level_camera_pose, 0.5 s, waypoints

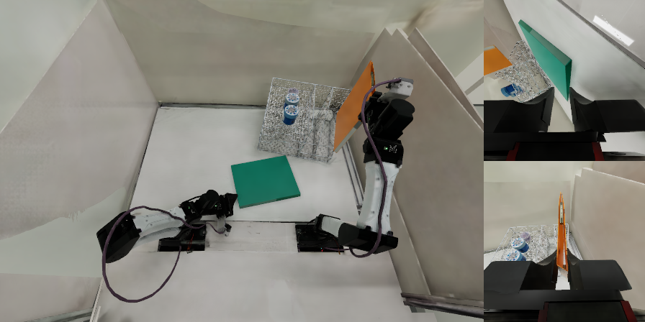R 451 515 522, 27 7 96, 96 1 -27, 14. L -32 924 311, 76 60 25, -59 80 -12, 31. Camera 966, 1 87 49, 100 -1 0
R613629381527507596596501473014 L492731328576560525441580488031

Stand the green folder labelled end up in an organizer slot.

R615641403526503596597501474000 L499736328577560524442580487032
